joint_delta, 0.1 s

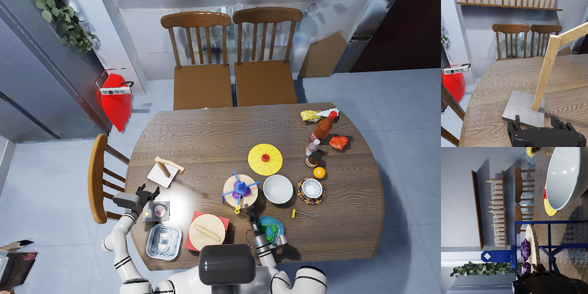R joints -33 128 -123 -58 -7 -57 90, 307 -120 117, 96 28 0, 0 0 -100, 7. L joints 3 -121 60 95 126 63 -130, 417 320 122, 78 -22 -59, -26 -97 3, 64. Camera 71 -10 1302, 42 -1 -91, -5 -100 -2

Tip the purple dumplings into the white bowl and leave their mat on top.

R502500501503500498500493
